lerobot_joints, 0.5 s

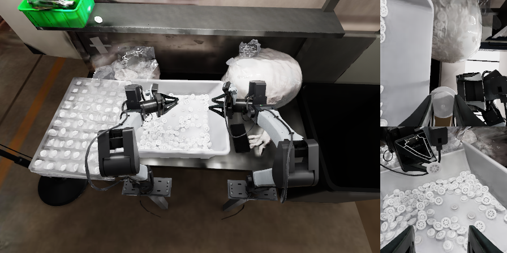R joints 6 79 48 -9 -64 -28, 306 -46 216, 24 93 -28, 95 -28 -15, 46. L joints 9 81 39 9 72 -59, 329 118 195, 40 -90 -17, 8 -15 99, 20. Camera -178 38 901, 48 1 -88, 4 -100 0
{"right_j1.pos": 6.4, "right_j2.pos": 78.8, "right_j3.pos": 48.4, "right_j4.pos": -9.5, "right_j5.pos": -64.3, "right_j6.pos": -28.3, "right_grip.pos": 47, "left_j1.pos": 8.7, "left_j2.pos": 81.4, "left_j3.pos": 39.1, "left_j4.pos": 9.5, "left_j5.pos": 71.5, "left_j6.pos": -58.8, "left_grip.pos": 20}

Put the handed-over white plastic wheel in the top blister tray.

{"right_j1.pos": 1.9, "right_j2.pos": 70.5, "right_j3.pos": 52.1, "right_j4.pos": -25.5, "right_j5.pos": -52.5, "right_j6.pos": -26.3, "right_grip.pos": 47, "left_j1.pos": 22.6, "left_j2.pos": 77.6, "left_j3.pos": 46.6, "left_j4.pos": -10.7, "left_j5.pos": 68.6, "left_j6.pos": -35.1, "left_grip.pos": 16}
